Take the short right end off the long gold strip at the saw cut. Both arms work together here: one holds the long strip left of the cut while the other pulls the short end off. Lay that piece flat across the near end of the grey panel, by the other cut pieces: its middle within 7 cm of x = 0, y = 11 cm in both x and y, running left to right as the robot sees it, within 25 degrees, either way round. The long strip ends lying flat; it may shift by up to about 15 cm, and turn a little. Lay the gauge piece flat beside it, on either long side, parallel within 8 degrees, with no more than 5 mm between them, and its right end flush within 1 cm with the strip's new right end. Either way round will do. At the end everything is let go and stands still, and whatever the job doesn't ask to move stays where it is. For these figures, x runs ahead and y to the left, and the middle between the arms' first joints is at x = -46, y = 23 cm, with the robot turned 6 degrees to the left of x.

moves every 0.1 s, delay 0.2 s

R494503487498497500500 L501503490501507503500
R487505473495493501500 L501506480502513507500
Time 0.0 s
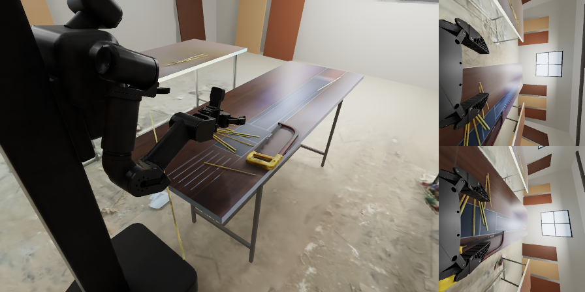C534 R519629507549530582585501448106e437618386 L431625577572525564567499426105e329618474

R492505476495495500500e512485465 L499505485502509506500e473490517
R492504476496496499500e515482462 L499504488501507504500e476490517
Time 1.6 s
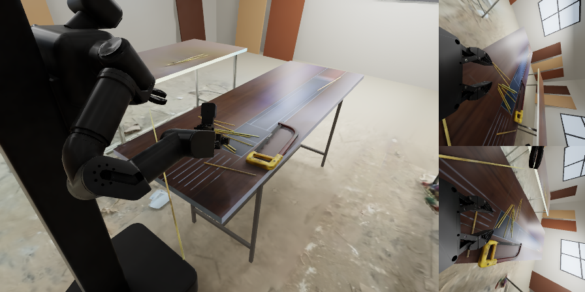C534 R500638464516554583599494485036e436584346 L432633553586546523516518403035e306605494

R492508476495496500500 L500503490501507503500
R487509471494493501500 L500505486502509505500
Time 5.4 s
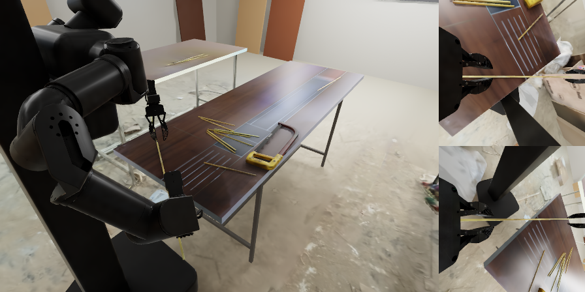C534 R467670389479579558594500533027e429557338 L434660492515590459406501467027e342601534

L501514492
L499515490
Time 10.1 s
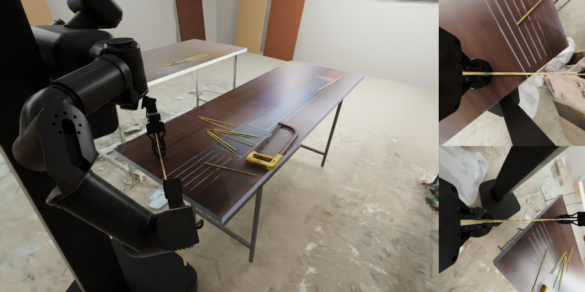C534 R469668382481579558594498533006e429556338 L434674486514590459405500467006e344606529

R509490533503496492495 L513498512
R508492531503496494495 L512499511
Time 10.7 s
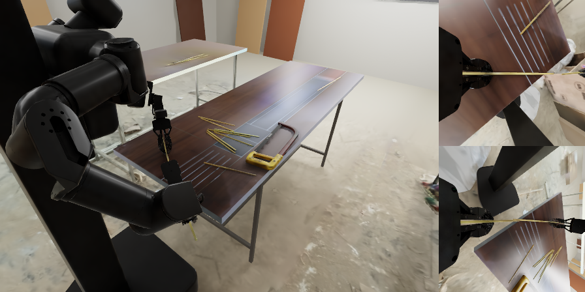C534 R473663401487578561590483540006e427557338 L441674494514590459406500467006e348605531

R506497524502497496495 L507499507
R508497531502496495495 L508500507
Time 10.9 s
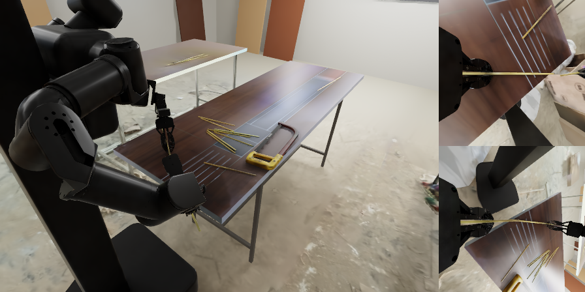C534 R474662406488577562588480542006e428558338 L443674496515590459406500467006e350605531

R509495540504495494495 L511500511
R506496525503497496495 L507500506
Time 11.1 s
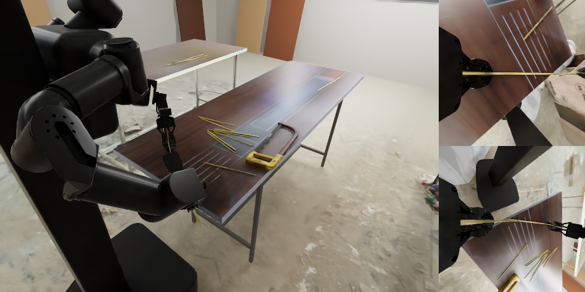C534 R475662410489577562587478544006e428559338 L444674497514590459406500467006e351604531

R506497525503497496495 L505500504
R508498531503496495495 L505501503
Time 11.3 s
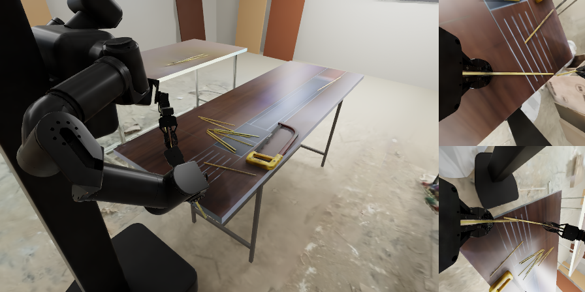C534 R477661417490576564585473546006e429562339 L446674500515590459406500467006e352604532

R509496540504495495495 L506501505
R506497525503497497495 L504500503
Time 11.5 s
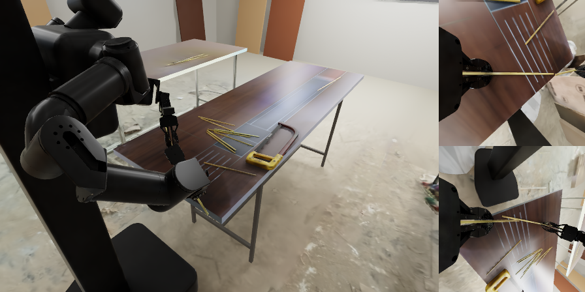C534 R478661423491575565583469547006e430565339 L447674501514590459406500467006e353604532

R505497525502497497495
R507499531502496497495
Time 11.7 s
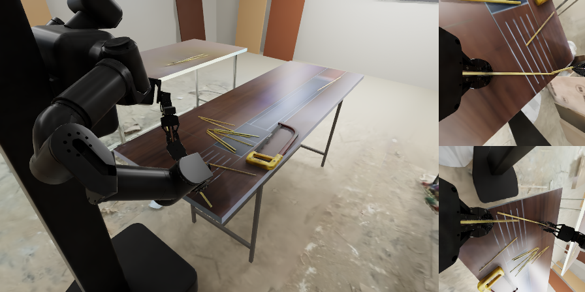C534 R479660429491574566581466549006e432568340 L448674502515590459406500467006e354604532

R508496540503495497495e524519504
R506498524502497498495
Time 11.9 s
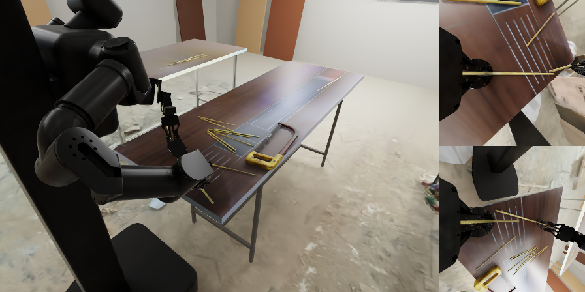C534 R481661434491574567579465550006e435570340 L448674502514590459406500467006e354604532

R505498525501497499495 L500500499500500500525
R507500531500496500495 L500500499500500500525
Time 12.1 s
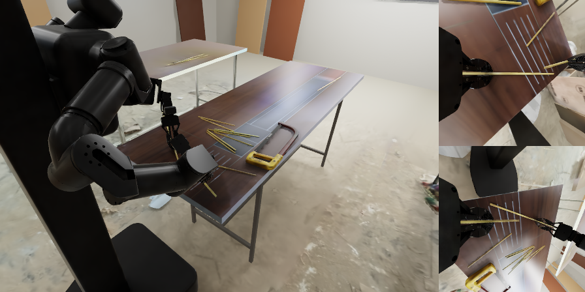C534 R482660440490573567577463552006e439573341 L448674502514590459406500467006e354604532

R508497540501494500495 L500500499500500500520
R505497525501497500495 L500500499500500500508
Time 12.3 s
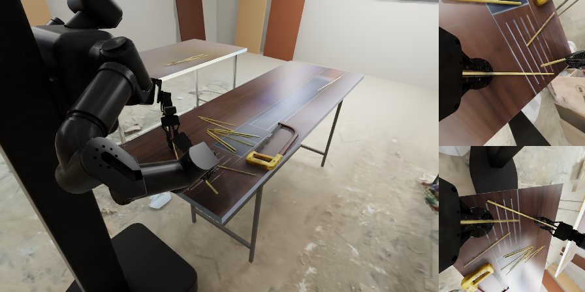C534 R483661445488574566576464554006e443576342 L448674502514590459406500467022e354604532

R505497525500497502495 L500495500
R506500531497496504495 L499491501
